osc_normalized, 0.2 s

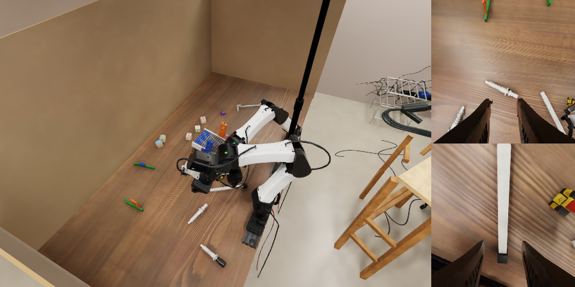R 175 162 54, -5 2 -100, 57 -82 -5, 43. L 259 358 213, 49 8 -87, 15 -99 0, 28. Camera -65 832 1046, 31 -62 -72, -90 -44 0

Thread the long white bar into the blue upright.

[-0.001, -0.009, -0.068, -0.029, 0.002, -0.010, 0.05, 0.000, 0.000, 0.000, 0.000, 0.000, 0.000, 0.37]
